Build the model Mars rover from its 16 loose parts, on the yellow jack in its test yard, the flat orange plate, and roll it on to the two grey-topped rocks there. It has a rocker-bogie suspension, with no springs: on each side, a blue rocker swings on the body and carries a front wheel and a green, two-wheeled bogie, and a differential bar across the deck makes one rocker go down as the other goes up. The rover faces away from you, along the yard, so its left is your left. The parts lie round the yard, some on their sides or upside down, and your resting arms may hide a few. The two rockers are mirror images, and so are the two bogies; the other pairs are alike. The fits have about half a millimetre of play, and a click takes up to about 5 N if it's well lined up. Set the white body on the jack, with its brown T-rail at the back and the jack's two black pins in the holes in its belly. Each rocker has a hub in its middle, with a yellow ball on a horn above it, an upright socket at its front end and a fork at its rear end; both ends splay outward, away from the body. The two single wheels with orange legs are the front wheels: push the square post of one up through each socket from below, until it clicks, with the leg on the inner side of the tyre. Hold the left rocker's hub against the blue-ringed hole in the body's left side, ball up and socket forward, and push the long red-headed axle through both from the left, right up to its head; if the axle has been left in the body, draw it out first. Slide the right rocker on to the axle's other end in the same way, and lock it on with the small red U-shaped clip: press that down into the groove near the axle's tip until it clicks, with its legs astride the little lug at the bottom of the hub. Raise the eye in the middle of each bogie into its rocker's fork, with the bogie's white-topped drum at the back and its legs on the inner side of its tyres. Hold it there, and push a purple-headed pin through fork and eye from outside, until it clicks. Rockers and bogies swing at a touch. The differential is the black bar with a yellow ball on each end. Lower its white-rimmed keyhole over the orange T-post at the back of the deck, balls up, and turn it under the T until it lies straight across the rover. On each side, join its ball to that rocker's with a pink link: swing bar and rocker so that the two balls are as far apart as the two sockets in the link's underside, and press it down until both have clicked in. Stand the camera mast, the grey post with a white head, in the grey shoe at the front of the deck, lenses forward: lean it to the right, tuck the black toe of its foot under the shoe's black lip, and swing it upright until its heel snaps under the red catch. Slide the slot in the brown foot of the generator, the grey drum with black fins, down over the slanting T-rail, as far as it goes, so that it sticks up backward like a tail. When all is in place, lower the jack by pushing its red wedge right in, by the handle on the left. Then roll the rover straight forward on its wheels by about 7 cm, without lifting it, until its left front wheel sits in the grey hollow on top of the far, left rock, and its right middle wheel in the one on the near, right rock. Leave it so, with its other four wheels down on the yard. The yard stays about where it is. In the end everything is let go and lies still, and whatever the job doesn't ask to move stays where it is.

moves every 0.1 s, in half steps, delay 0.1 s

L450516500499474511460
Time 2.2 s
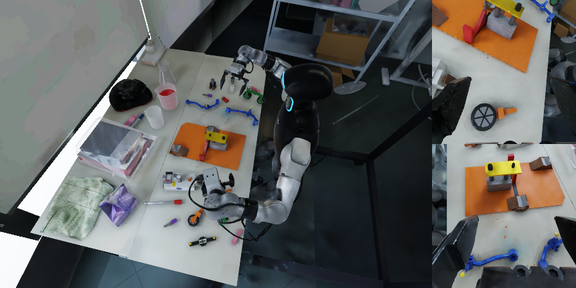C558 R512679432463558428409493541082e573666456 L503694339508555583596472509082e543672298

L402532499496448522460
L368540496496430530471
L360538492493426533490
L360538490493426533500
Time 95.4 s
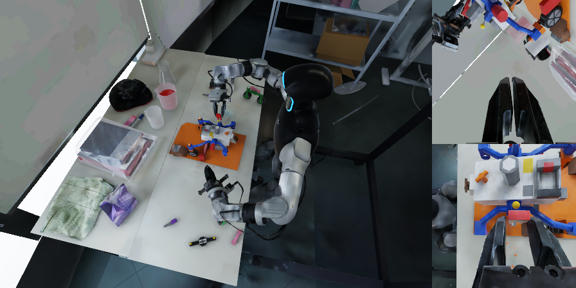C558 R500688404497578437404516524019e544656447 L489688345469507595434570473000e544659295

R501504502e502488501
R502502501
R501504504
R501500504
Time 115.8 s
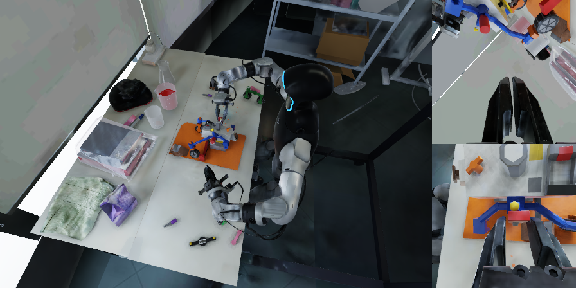C558 R502697406491568428403510521020e551659451 L489688345469507595434570473000e544659295

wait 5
R498498501
R498494501501502496490
R498490499501504496490
R495486497501504496490
R495484495499502496490
R495482495499502496490
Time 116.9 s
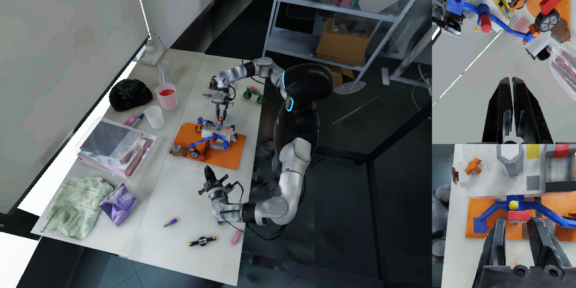C558 R502696406492569428404513524020e551658451 L489688345469507595434570473000e544659295

R494484493
R493484491499502496490
R494482493
R496478495
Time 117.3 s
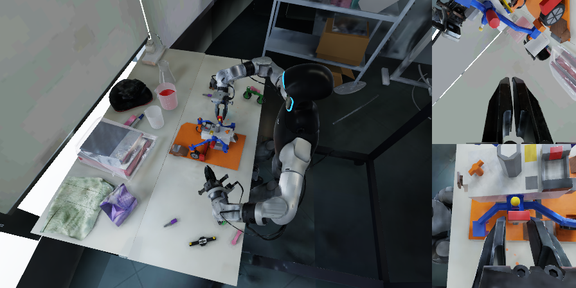C558 R501694405493570429405516525020e550657451 L489688345469507595434570473000e544659295

R495476495
R494474493
R489472491500500500490
R488472489
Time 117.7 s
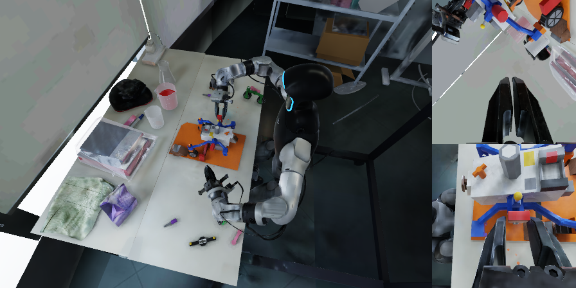C558 R501692405493570429405517526020e549656450 L489688345469507595434570473000e544659295

R489478491
R495486495
R497488497
R497488497
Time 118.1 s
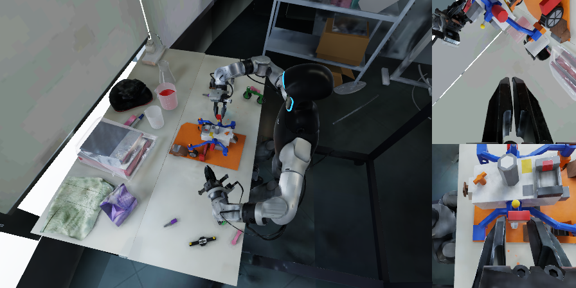C558 R500690404494571429405518526020e547655449 L489688345469507595434570473000e544659295

R495488497
R495488497
R497490497
R499494496
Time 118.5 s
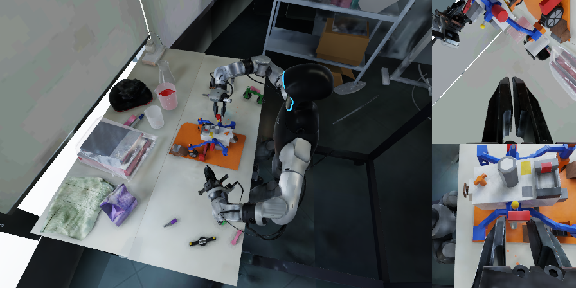C558 R500689404493570429405517526020e547655449 L489688345469507595434570473000e544659295

R499496498
hold
hold
R501500502497498503490
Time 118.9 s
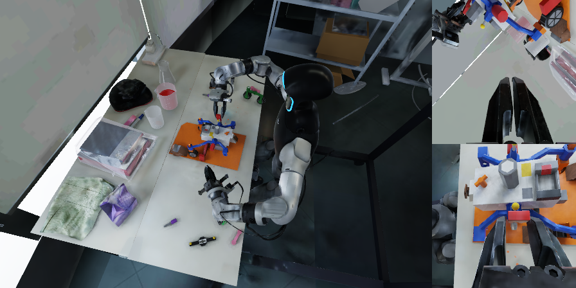C558 R500689404493570429405517526020e547655449 L489688345469507595434570473000e544659295

R503502503493496504490
R505506503495498504490
R502508501
R500508500
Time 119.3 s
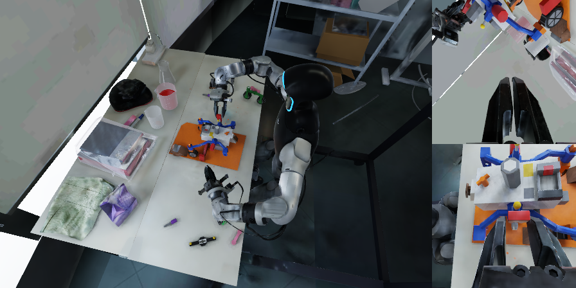C558 R500689404493568427404516524020e548655450 L489688345469507595434570473000e544659295

R502510499
R501510498
R501508496
R501508496
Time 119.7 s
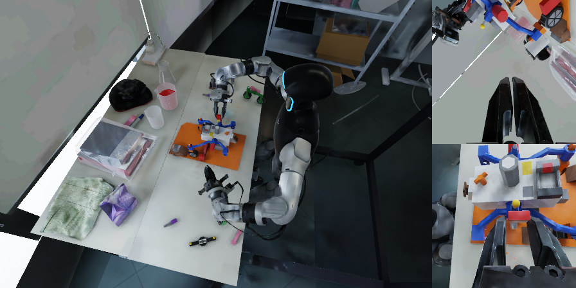C558 R500690404492568427404515525019e548656450 L489688345469507595434570473000e544659295

R502510493
R503512495
R503512497
R503512497
